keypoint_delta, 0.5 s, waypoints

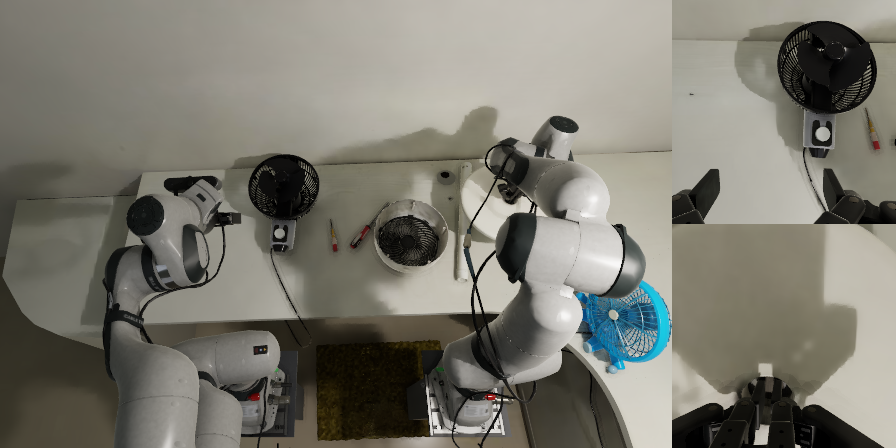R 538 1085 648, 0 100 -1, 99 0 10, 11. L -325 893 480, 4 89 45, 100 -6 1, 86. Camera 1275, -2 89 46, 100 2 0

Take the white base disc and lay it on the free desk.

R382446448466501497533501508 L541522550582446438647521462
